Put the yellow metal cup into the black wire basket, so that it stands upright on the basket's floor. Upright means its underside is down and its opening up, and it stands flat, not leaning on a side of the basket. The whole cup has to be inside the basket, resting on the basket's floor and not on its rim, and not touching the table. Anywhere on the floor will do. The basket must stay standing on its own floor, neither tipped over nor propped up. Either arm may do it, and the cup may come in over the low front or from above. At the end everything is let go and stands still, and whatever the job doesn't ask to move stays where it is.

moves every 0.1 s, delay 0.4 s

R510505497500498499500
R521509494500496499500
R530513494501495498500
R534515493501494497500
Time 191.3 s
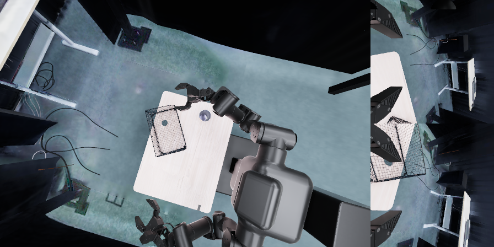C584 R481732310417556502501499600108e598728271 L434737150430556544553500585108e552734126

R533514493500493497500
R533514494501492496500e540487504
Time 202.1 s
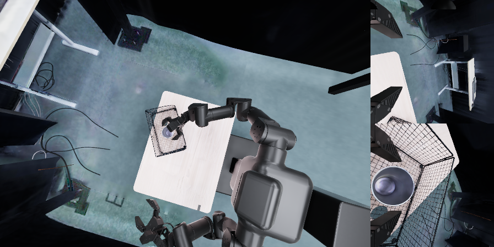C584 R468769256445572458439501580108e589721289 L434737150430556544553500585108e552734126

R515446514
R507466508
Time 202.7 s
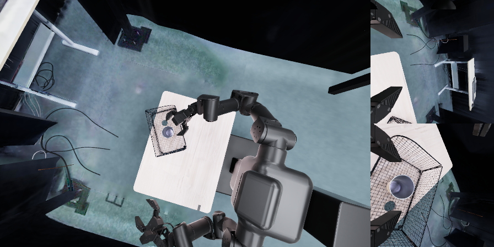C584 R477746263445572458440501580108e592716297 L434737150430556544553500585108e552734126

hold
hold
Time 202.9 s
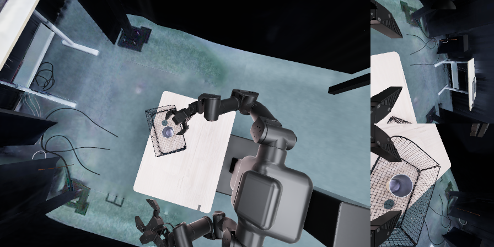C584 R477744264444572458440500580108e592715297 L434737150430556544553500585108e552734126

hold
hold
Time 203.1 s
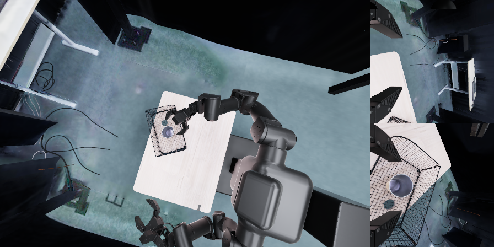C584 R477744264445572458440500580108e592715297 L434737150430556544553500585108e552734126

hold
hold
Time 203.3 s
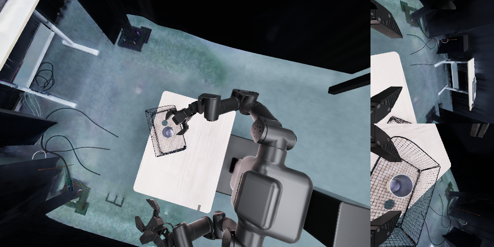C584 R477744264445572458440500580108e592715297 L434737150430556544553500585108e552734126

hold
hold
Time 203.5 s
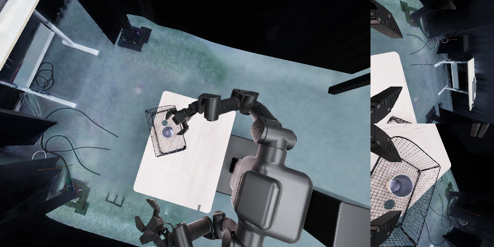C584 R477744264445572458439500580108e592715297 L434737150430556544553500585108e552734126

hold
hold
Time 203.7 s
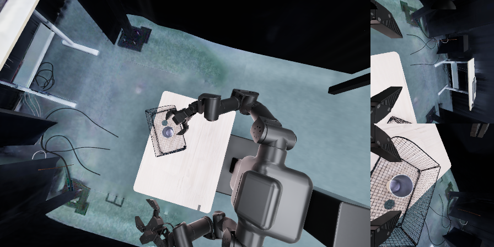C584 R477744264445572458439500580108e592715297 L434737150430556544553500585108e552734126

done
